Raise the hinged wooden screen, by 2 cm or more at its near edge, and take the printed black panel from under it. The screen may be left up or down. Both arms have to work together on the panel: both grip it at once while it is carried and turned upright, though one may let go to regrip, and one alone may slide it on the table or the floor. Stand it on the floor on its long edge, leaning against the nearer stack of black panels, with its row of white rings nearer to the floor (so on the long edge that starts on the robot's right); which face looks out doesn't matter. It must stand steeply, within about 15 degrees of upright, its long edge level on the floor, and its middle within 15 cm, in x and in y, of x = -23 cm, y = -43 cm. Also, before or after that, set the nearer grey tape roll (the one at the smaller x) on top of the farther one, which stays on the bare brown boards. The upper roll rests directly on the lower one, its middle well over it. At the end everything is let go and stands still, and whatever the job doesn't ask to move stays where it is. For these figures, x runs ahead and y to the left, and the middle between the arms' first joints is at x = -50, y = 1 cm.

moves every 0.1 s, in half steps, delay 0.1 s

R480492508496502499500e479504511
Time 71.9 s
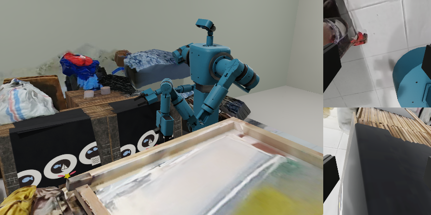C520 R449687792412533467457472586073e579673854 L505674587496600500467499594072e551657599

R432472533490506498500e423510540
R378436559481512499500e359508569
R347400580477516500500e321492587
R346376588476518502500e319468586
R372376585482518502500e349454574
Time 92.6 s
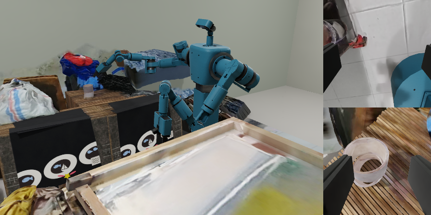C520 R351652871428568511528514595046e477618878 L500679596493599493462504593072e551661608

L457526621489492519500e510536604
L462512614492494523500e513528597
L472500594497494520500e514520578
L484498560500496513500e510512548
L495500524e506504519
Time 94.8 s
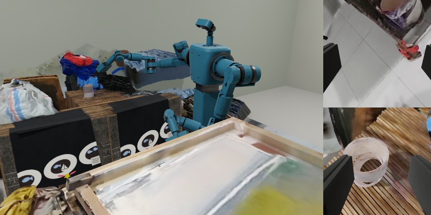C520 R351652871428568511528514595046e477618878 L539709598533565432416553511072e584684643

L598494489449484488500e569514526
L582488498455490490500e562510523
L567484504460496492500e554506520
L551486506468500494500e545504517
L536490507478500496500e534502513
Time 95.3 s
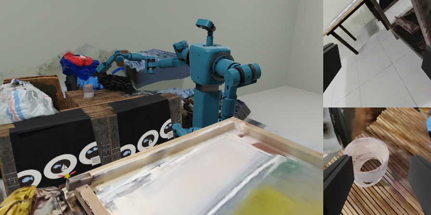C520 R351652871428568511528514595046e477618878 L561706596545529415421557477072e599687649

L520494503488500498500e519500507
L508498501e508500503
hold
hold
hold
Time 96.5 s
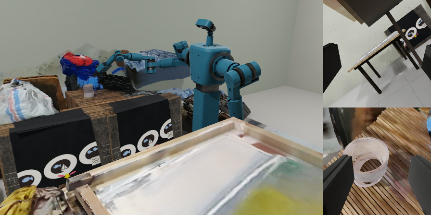C520 R351652871428568511528514595046e477618878 L587700580539474412437561453072e623687640

L625446405433538422500e652456407
L606452416444544420500e641442407
L592464425456542424500e622432413
L576476439467536432500e594436426
L556484453479528447500e568444442
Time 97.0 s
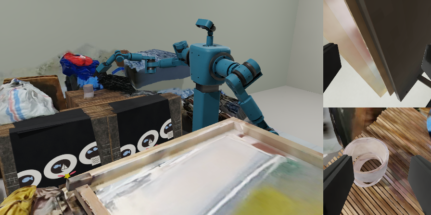C520 R351652871428568511528514595046e477618878 L616688558472426438460567438072e658676618

L535490470490516469500e540464466
L513496488496504488500e515486488
hold
hold
hold
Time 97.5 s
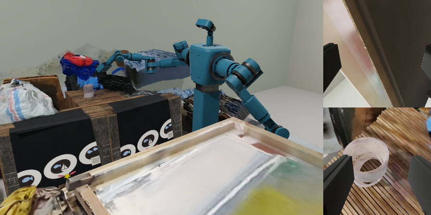C520 R351652871428568511528514595046e477618878 L622686553452430448468570436072e667668610

hold
L499488497500500500460
L497474497502500501460
L496462499502502501460
L496456499500502500460
L495452496500500500470
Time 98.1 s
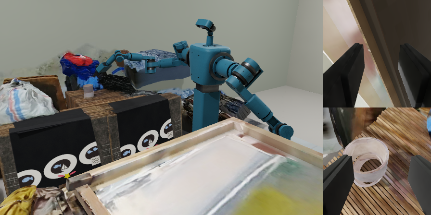C520 R351652871428568511528514595046e477618878 L621681553452430447467570437022e672664610

L494450493500500500484
L497452497
L498456499
L500464500
L502470501
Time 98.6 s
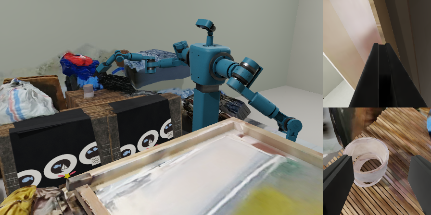C520 R351652871428568511528514595046e477618878 L619670552452430447467570437000e681656609

L502476501
L502480501
L502482501497502497500
L500484500495504496500
L500484500496504499500
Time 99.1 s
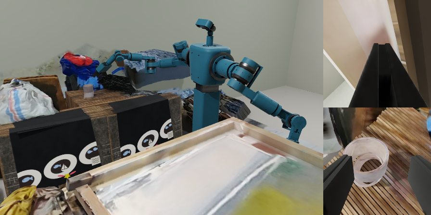C520 R351652871428568511528514595046e477618878 L620664552449431448468571438000e685650608

L502482501496504500500
L502478501496504500500
L500474500494504498500
L500470500494506498500
L502468501492508497500
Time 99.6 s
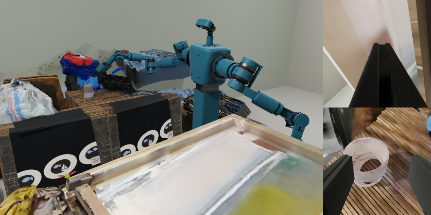C520 R351652871428568511528514595046e477618878 L620660552447431452467570437000e687647606

L502464501492508497500
L500460500492508497500
L500456500491508497500
L500452500489510494500
L500446500489512494500
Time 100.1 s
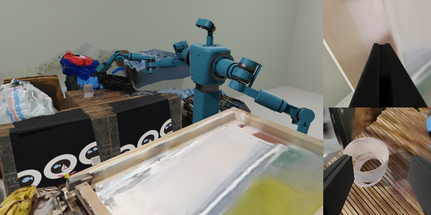C520 R351652871428568511528514595046e477618878 L620649552440429462464566435000e691637600

L500442500489512494500
L498438499488512493500
L496436500488512493500
L494432500489512494500
L492428499489512494500
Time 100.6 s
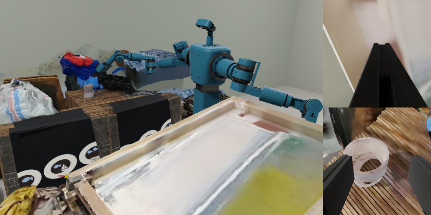C520 R351652871428568511528514595046e477618878 L619634552432430476460562432000e695621594

L490428498488512493500
L491430497489512494500
L491430497493510495500
L491428495493510495500
L492428493493510495500
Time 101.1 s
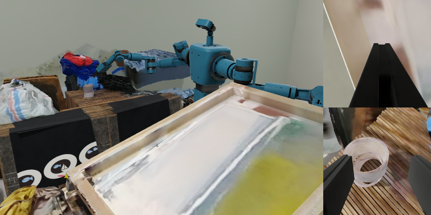C520 R351652871428568511528514595046e477618878 L617615550427433489457558431000e697604589

L489430494492510497500
L489430494493508495500
L488430491494508493500
L486430491493508495500
L486430493493506495500
